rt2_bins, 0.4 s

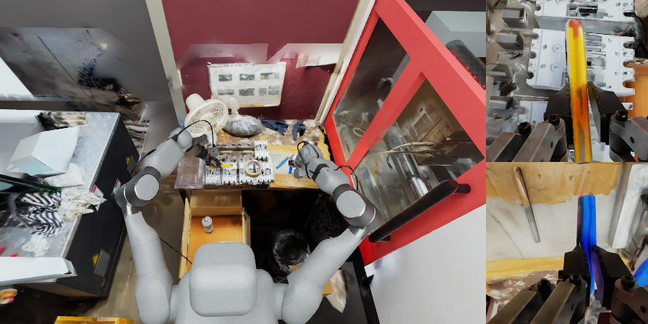R 661 -331 149, 45 7 -89, 4 99 10, 10. L 657 55 157, 8 -51 -86, -99 -15 0, 14. Camera -83 -27 1283, 56 -3 -83, -2 -100 3

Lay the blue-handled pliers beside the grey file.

0 126 111 77 91 139 178 255 127 112 96 132 129 105 255
